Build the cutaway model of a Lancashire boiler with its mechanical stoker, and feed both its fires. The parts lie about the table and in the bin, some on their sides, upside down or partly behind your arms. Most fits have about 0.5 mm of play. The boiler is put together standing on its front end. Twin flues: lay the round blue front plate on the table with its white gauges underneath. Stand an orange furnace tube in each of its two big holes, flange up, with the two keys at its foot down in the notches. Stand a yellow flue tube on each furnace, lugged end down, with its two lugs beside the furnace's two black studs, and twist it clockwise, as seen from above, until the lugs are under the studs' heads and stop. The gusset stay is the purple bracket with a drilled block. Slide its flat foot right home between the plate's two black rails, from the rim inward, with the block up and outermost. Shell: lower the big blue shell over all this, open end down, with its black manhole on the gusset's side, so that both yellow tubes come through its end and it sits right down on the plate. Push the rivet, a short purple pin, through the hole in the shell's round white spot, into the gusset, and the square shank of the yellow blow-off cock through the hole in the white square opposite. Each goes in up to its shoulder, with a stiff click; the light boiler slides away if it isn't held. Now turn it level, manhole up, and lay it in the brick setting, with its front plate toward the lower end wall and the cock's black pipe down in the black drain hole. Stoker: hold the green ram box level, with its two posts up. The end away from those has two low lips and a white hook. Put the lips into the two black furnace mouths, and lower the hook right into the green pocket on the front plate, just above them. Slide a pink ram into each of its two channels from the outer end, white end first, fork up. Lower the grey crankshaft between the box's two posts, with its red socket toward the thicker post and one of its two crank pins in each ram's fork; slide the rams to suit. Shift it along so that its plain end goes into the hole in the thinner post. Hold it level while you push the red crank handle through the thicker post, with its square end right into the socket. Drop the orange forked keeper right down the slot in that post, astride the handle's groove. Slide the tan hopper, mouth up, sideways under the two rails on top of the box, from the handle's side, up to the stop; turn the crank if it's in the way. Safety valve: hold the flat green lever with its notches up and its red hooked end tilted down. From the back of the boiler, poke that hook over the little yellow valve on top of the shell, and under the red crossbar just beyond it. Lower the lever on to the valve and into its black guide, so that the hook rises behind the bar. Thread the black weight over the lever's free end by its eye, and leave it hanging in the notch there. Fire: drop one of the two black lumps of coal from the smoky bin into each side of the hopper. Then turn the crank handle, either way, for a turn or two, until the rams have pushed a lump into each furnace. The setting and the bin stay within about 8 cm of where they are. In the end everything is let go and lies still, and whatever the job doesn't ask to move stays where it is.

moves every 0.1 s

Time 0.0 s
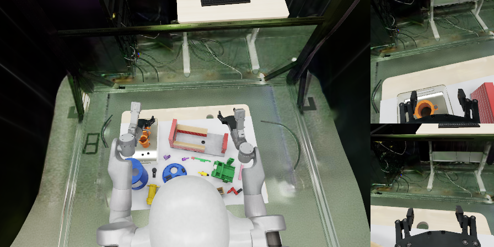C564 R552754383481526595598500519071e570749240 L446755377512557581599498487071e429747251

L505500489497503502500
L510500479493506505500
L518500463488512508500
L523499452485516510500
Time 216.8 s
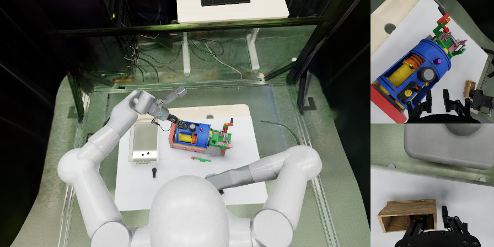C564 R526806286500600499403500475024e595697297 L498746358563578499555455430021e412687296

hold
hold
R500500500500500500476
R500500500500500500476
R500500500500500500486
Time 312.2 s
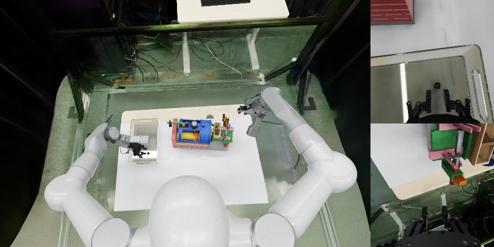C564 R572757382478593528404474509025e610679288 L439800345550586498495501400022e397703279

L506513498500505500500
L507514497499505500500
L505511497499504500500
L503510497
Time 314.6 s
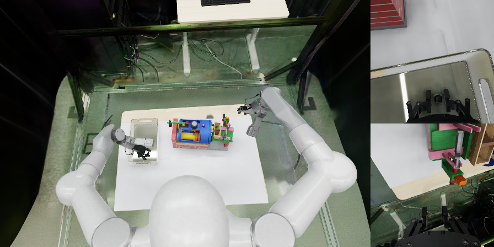C564 R572757382478593528404474509025e610679288 L444807344550586494489500401022e403708283

L499501499500500500479
L500501499500500500479
L500501499500500501488
L500501499500500501489
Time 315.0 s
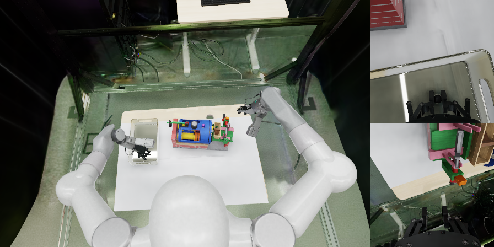C564 R572757382478593528404474509025e610679288 L444807344550586494489500401012e403707283

L499501499500500500489
L498501499500500500489
hold
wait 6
L500491500
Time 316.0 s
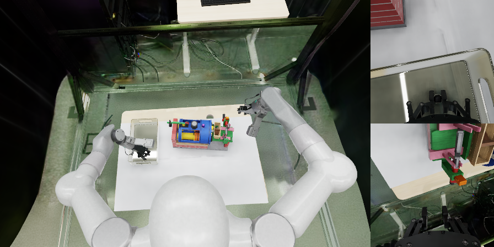C564 R572757382478593528404474509025e610679288 L444807344550586494489500401012e402707282

L500481500
L500472502
L501468503
L504468503
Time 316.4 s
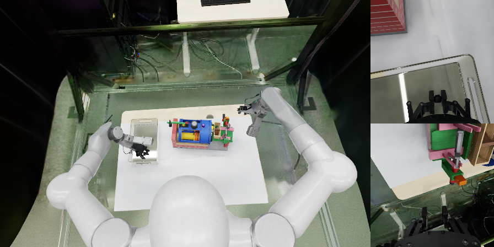C564 R572757382478593528404474509025e610679288 L443798343550587494489499401012e397702280

L506468503
L518464500502499498490
L529459498503497498490
L538452495503497497490
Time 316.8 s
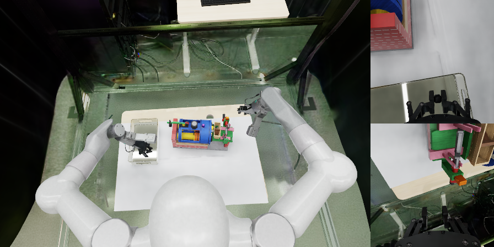C564 R572757382478593528404474509025e610679288 L452784341551586496492501400012e392696277

L542447494503497497490
L544446494504497497490
L544446494504497497490
L548452497504497496490
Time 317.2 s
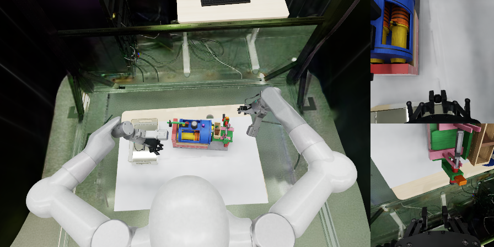C564 R572757382478593528404474509025e610679288 L469764339554584503498504400012e390691275

L553457500504496496490
L560471506504496496490
L564482512505496495490
L566492514504495495490
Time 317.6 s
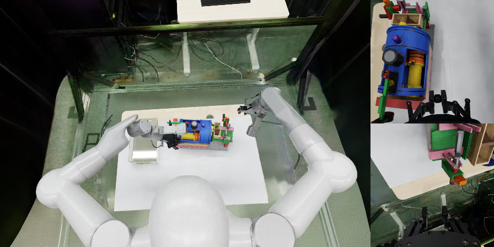C564 R572757382478593528404474509025e610679288 L492755343559580512506510401012e397693282

L566497514503495495490
L564500519503495495490
L562501523503495495490e545526524
L558504531503494496490e549524522
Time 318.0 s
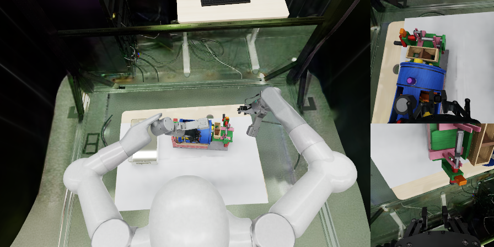C564 R572757382478593528404474509025e610679288 L517755352562576521515515402012e413701293

L556506536503494495490
L551507539503495496490
L549507539503495496490
L535511530502496497490
